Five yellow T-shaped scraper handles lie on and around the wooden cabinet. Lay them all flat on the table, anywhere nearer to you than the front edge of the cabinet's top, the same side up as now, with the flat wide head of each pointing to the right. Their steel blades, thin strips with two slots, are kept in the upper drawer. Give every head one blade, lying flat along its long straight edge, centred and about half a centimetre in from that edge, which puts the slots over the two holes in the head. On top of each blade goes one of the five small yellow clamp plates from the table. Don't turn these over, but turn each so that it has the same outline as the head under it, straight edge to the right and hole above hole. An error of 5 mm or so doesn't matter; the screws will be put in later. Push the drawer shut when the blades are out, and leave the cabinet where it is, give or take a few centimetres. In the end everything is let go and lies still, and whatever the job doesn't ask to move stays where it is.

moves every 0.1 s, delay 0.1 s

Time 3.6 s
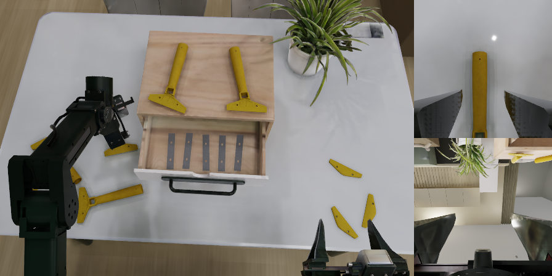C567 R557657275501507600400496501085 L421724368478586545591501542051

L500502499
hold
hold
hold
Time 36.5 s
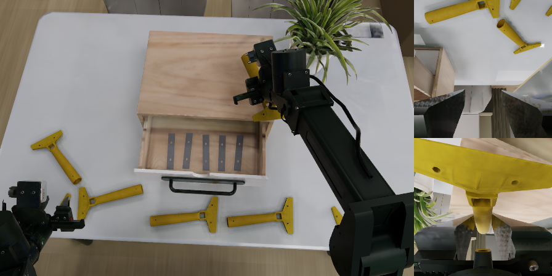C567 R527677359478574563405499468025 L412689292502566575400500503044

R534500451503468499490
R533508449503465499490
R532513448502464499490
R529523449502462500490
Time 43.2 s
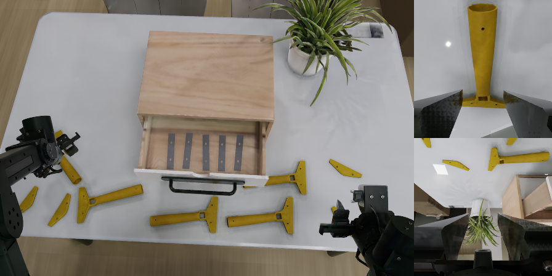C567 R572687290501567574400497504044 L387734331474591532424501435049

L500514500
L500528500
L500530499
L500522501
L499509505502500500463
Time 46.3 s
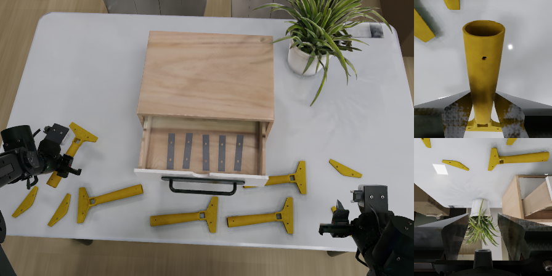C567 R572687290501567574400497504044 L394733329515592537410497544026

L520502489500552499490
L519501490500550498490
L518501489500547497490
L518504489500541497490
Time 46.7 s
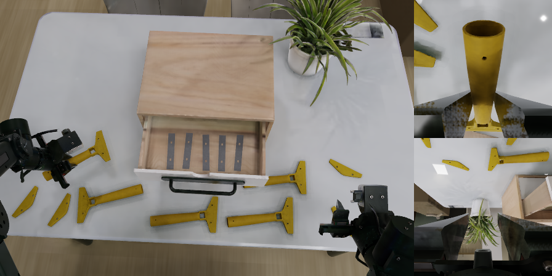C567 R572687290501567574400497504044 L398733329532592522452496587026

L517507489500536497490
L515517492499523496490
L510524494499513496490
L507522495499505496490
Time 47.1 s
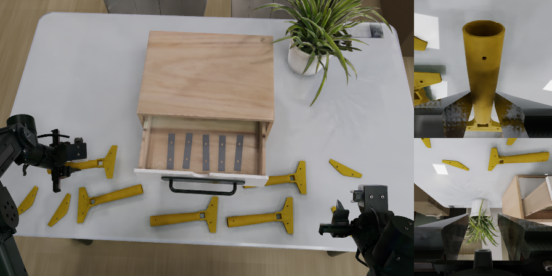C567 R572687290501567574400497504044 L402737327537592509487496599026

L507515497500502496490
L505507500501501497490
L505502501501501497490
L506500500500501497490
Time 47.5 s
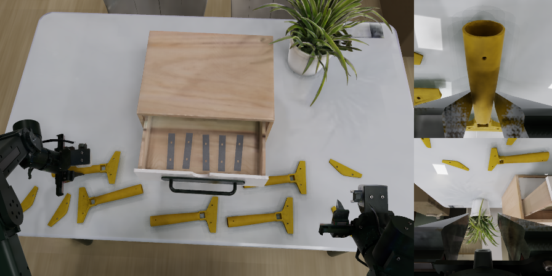C567 R572687290501567574400497504044 L402742327538592508490496599026

L506501499500500497490
L506501498499500496490
L506501498499500496490
L505500498499500497490
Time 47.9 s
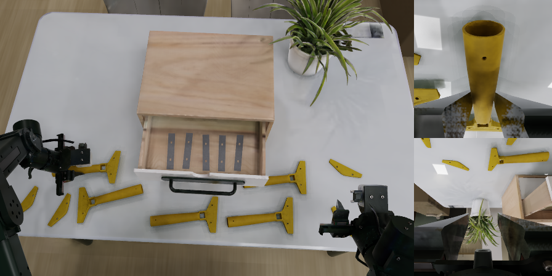C567 R572687290501567574400497504044 L403743327539592508490496599026

L503500499
L502500500
hold
hold
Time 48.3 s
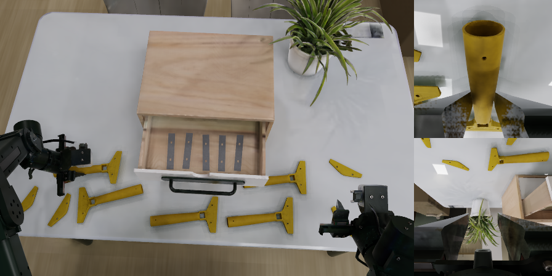C567 R572687290501567574400497504044 L404743327540591507490496599026

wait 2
L500502500
L500503500
L500503500500500500520
L500502500501500500520
L500500501501500500514
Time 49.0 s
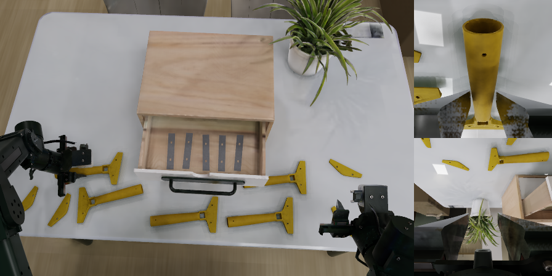C567 R572687290501567574400497504044 L404744326541591507490497599036

hold
L499485500
L499470499
L494458498498497509506
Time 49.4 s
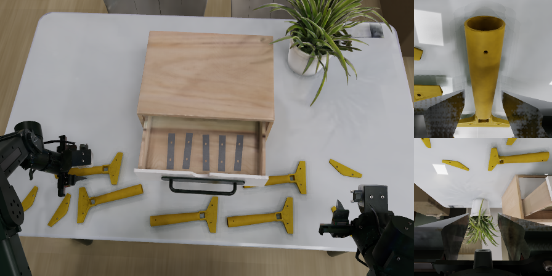C567 R572687290501567574400497504044 L404741326541591507490497599044

L489456496496493518506
L507478478493491524500
L526498462492490525500
L534512459494491520500
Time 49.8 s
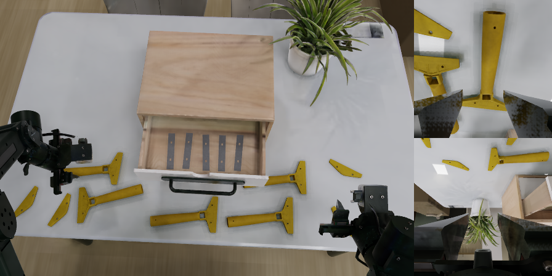C567 R572687290501567574400497504044 L406729320522598504483500599049

L533512468498493516500
L521509479500493512500
L517507485501495510500
L507502494501496506500
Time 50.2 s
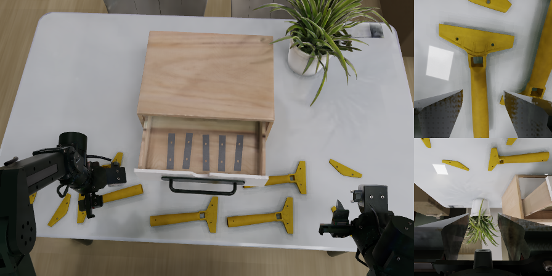C567 R572687290501567574400497504044 L419733306505600498478503597049

L500499500502498504500
L495497503502498502500
L496497503
L496498502
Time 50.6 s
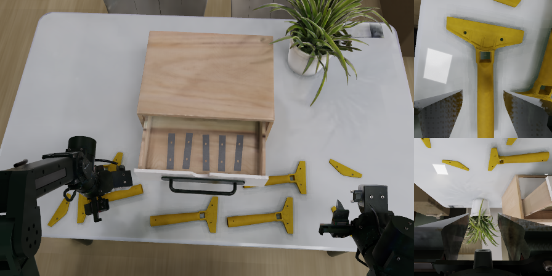C567 R572687290501567574400497504044 L421734305502600498476502597049

L496498502
L496498502
L498499501
hold
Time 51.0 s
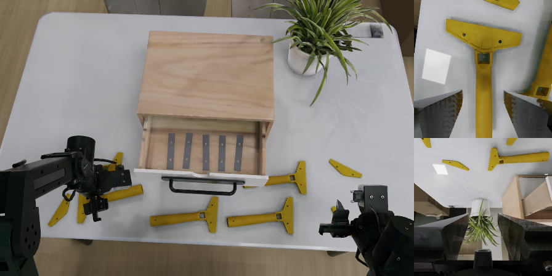C567 R572687290501567574400497504044 L420733305501600499475502597049

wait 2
L500514500
L500527500
L500531499
L499524501
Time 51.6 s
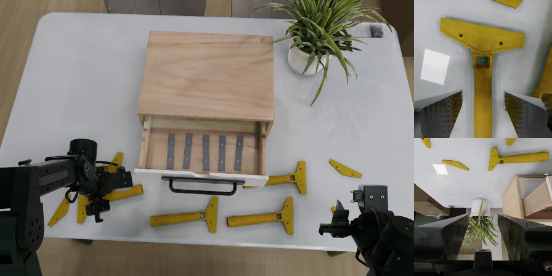C567 R572687290501567574400497504044 L420739305501600499475501597049

L499513503501500500463
L500505502501500500463
L500502501500500500476
L500502500499500500490
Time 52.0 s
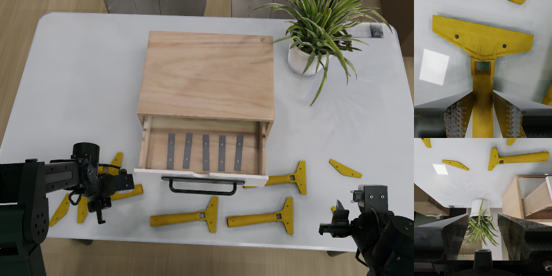C567 R572687290501567574400497504044 L420743306501600500475501597024

L500502500500500500490
L500502498499500500490
L500497498
L500493498
L500486498
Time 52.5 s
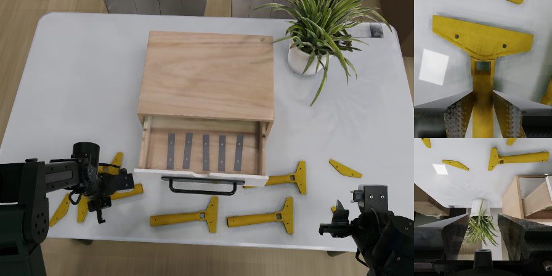C567 R572687290501567574400497504044 L420743306501600499475501597024

L500480501
L500485501
L500494499
L501499498
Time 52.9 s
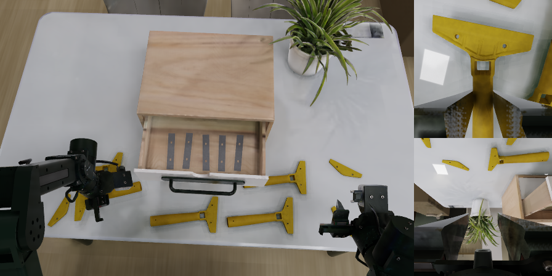C567 R572687290501567574400497504044 L420738306501600499475501597024

L500499499
L500498500
hold
hold
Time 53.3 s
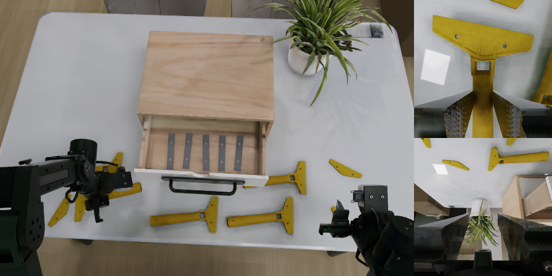C567 R572687290501567574400497504044 L420738305501600499475501597024

hold
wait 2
L501490499500494500490
L501481498500488500490
L503484497500473500490
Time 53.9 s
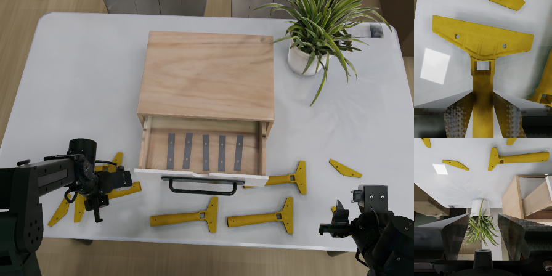C567 R572687290501567574400497504044 L420736305501600499470501596023

L504492495500460499490
L506498492499453499490
L506497494499451499490
L507497496500451499490
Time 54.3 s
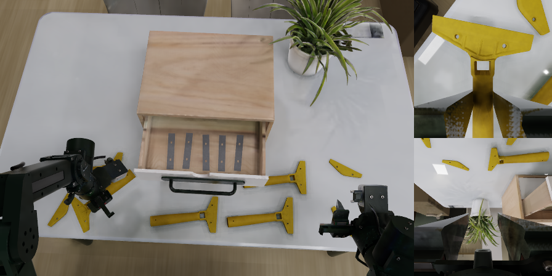C567 R572687290501567574400497504044 L420732302501600499430502571024

L507498495501451499490
L507499496501451499490
L507499497501450499490
L507499499502450499490
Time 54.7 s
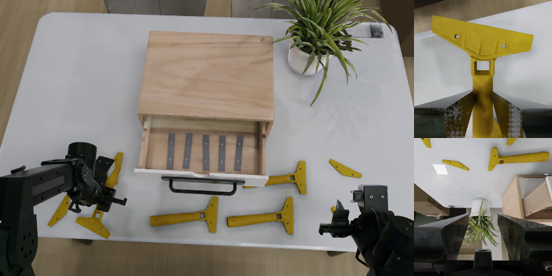C567 R572687290501567574400497504044 L423732297502600498402503519023

L506499498502451499490
L506500498502451499490
L506500499502450500490
L506500499502450500490
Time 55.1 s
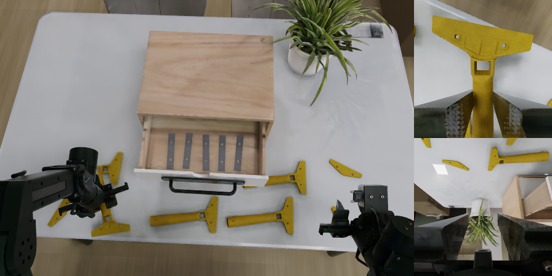C567 R572687290501567574400497504044 L426732293504600501409504459023

L505500498502451501490
L504501498502451501490
L504502499502452501490
L503502499502454502490
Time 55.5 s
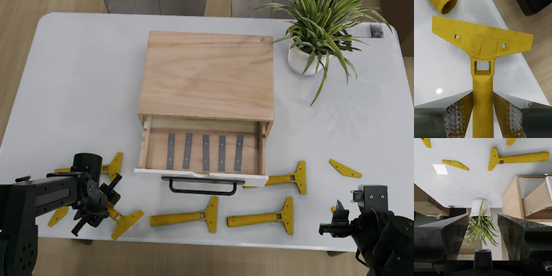C567 R572687290501567574400497504044 L430732291503600503448504414023

L502501499502457502490
L501506499501463502490
L500510500501467503490
L499519500501479503490
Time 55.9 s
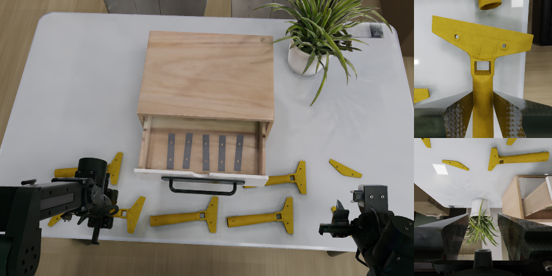C567 R572687290501567574400497504044 L433733291502600504496504400023

L498525500501489503490
L496522500501496503490
L496515502501498503490
L496508502
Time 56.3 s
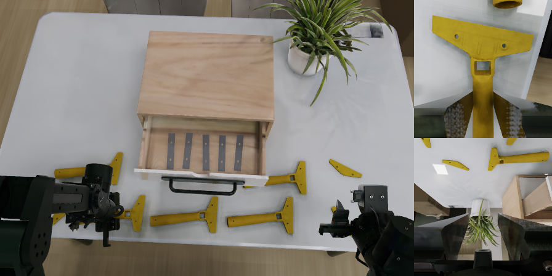C567 R572687290501567574400497504044 L434741291501600504510504401023

L497504502
L497501502
L497501502
L496501501
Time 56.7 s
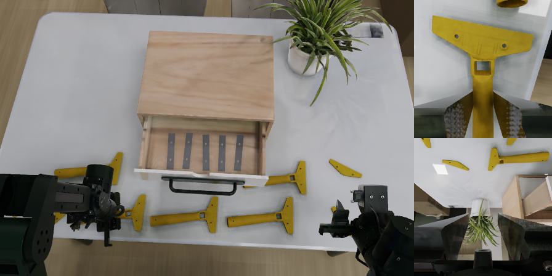C567 R572687290501567574400497504044 L434742291501600505511505401023

L496501501
L497501501
hold
hold
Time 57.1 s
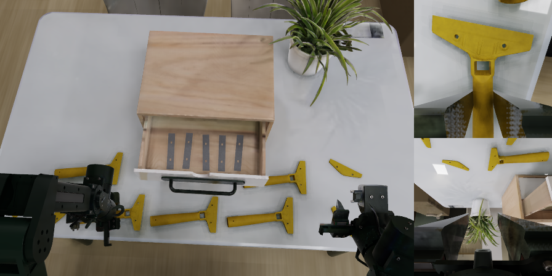C567 R572687290501567574400497504044 L433742291499600505511506401023

hold
hold
L500502500
L500503500
L500502500500500500522
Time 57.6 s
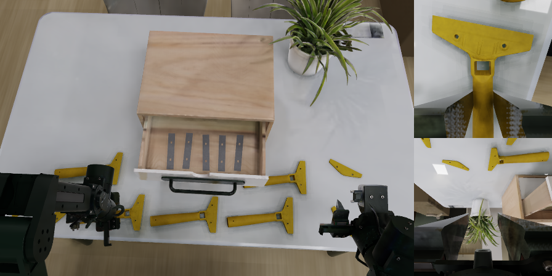C567 R572687290501567574400497504044 L433743291498600505511506401023

L500501501500500500522
L500500500500500500515
hold
L500485499
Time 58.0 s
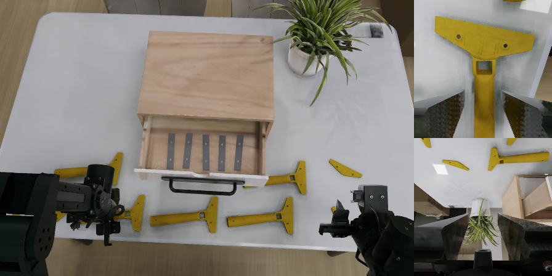C567 R572687290501567574400497504044 L433743292498600506511506401044

L500471499
L501457499500501500500
L502453497
L503451496498504501500
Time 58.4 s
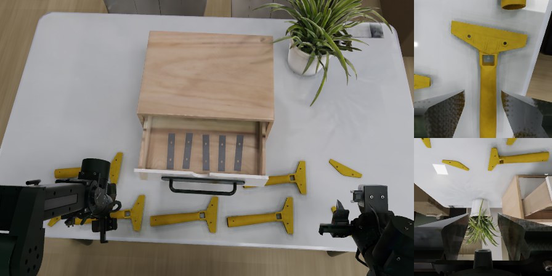C567 R572687290501567574400497504044 L433731293498600507510508401044

L504450497497506502500
L511444502498516506485
L518438506498525509485
L527442513499536512491
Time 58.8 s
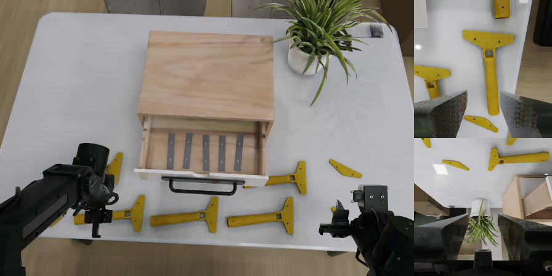C567 R572687290501567574400497504044 L437711294494600507497507400034

L531448516500542515500
L536462521503545516500
L538471526505546515500
L541486531508546514500
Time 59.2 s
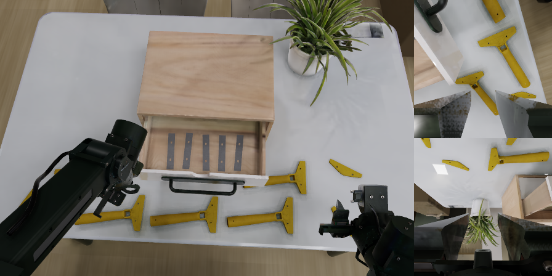C567 R572687290501567574400497504044 L449693302483597518447506416030

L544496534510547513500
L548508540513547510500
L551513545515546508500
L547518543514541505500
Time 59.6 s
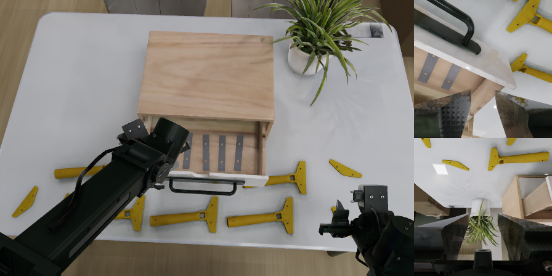C567 R572687290501567574400497504044 L464694314485591538409502459030

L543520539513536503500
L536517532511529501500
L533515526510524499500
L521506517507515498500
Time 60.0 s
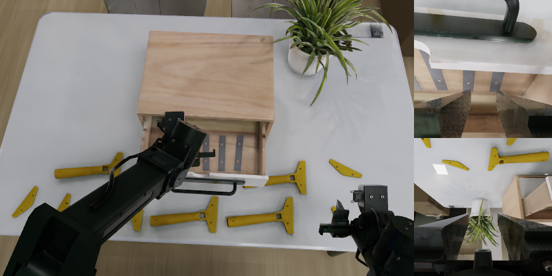C567 R572687290501567574400497504044 L477703326499585553400499499030

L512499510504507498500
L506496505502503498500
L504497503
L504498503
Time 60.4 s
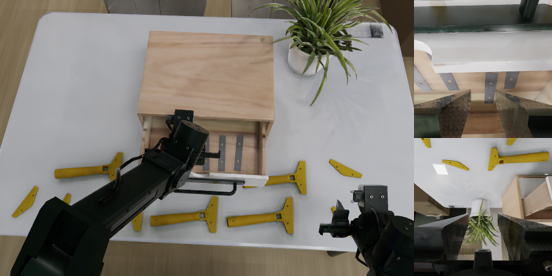C567 R572687290501567574400497504044 L480705329504582556400499508030

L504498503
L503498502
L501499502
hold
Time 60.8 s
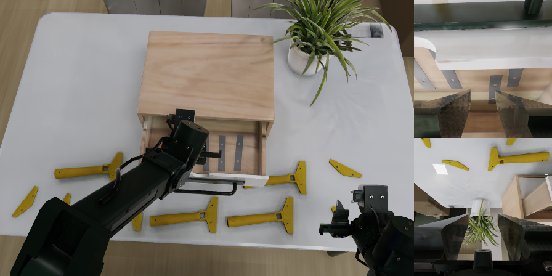C567 R572687290501567574400497504044 L481704330506582557400501509030

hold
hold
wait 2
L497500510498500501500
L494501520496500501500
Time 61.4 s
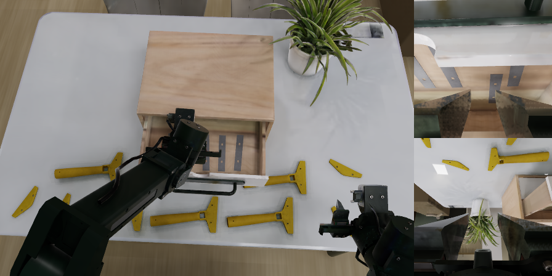C567 R572687290501567574400497504044 L481704331506582557400501509030

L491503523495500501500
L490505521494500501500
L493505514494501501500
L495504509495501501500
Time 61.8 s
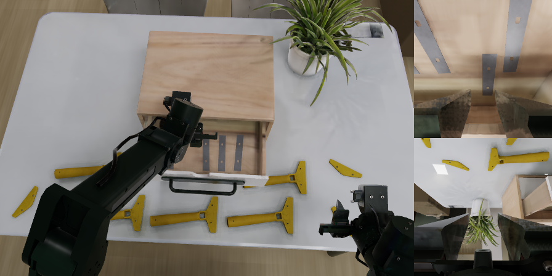C567 R572687290501567574400497504044 L478703340506584554400502509030

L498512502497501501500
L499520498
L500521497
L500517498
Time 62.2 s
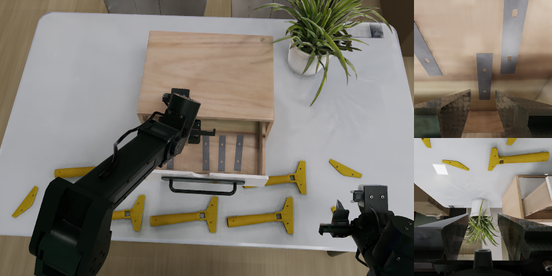C567 R572687290501567574400497504044 L478707342506585552400501509030

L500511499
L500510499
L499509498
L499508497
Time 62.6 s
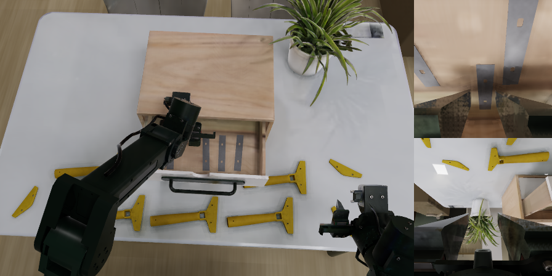C567 R572687290501567574400497504044 L478711342506585552400501510030

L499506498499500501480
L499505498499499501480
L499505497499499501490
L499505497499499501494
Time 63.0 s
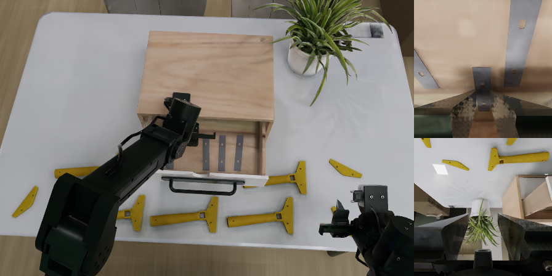C567 R572687290501567574400497504044 L478711343506585552400502510017

L499505497499500501493
L498505497499500501493
L498498497
L498492497
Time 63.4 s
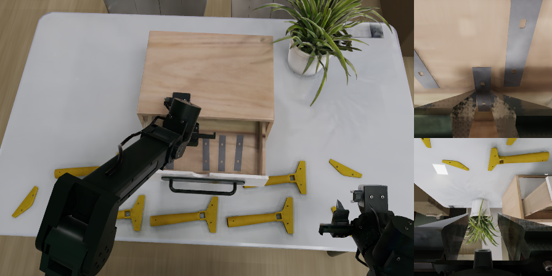C567 R572687290501567574400497504044 L478711343506585552400502510017

L498488496
L500484498
L501486501
L501489502
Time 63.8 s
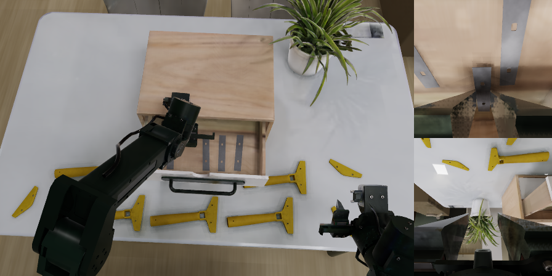C567 R572687290501567574400497504044 L477709341505586550400500509017

L501492502
L501493502
L501493502
L502492502
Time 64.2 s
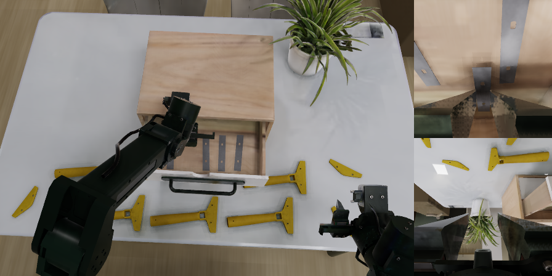C567 R572687290501567574400497504044 L477709341505586550400500509017

L501494502
L501497501
hold
hold
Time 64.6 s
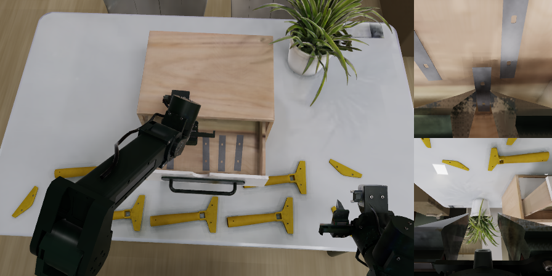C567 R572687290501567574400497504044 L477707342505586551400501510017

L500495489
L499491477
L499487470
L499486470
L499474479
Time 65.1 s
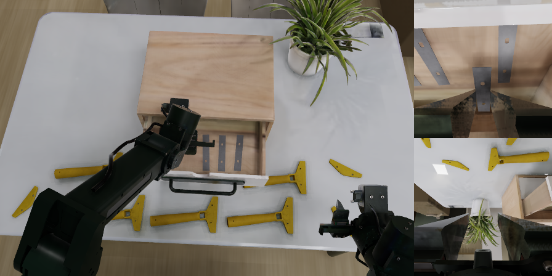C567 R572687290501567574400497504044 L477703333505586551401500510017

L499464487
L492465478
L486474465498499501490
L479487449497499502490
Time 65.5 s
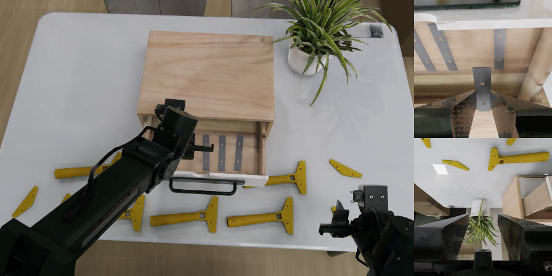C567 R572687290501567574400497504044 L476690325506585552400501510017

L475496442498499502490
L472504440
L472506444500499501490
L470517450500498502490
